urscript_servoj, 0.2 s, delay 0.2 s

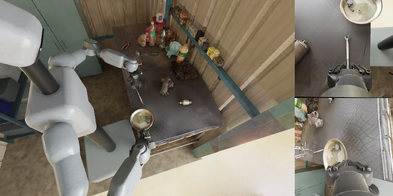R joints 8 9 -79 115 129 -22 5, 363 -154 40, 26 65 -72, -4 -73 -68, 5. L joints 3 -34 44 -101 -1 37 66, 436 194 47, 7 -25 -97, -100 0 -7, 20. Camera 274 -469 995, 19 51 -84, 94 -35 0
servoj([0.1441, 0.1570, -1.3736, 2.0040, 2.2557, -0.3790, 0.0902]) # right
rq_move(239) # right
servoj([0.0471, -0.5877, 0.7658, -1.7578, -0.0221, 0.6492, 1.1440]) # left
rq_move(197) # left

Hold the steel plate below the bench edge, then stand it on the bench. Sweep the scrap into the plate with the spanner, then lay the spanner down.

servoj([0.1894, 0.2174, -1.3395, 1.8041, 2.3111, -0.5524, 0.0374]) # right
rq_move(255) # right
servoj([-0.0011, -0.5564, 0.7509, -1.7755, -0.0314, 0.6489, 1.2056]) # left
rq_move(173) # left
